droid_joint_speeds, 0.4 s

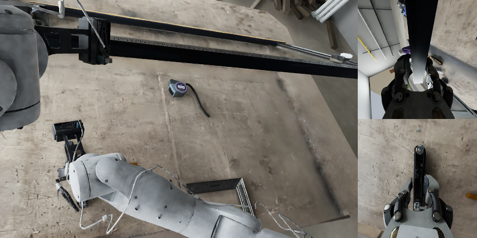R joints -45 -109 30 -64 -70 50 69, 415 194 15, 44 20 -88, 24 -97 -10, 28. L joints 20 -33 -52 -119 47 -43 -81, 521 263 374, 80 -1 -60, -60 -2 -80, 33. Camera 147 196 731, 47 -39 -79, -20 -92 33

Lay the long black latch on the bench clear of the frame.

[-0.02, 0.00, 0.01, -0.03, -0.04, 0.00, 0.00, 1.00, 0.00, 0.00, 0.00, 0.00, 0.00, 0.00, 0.00, 1.00]
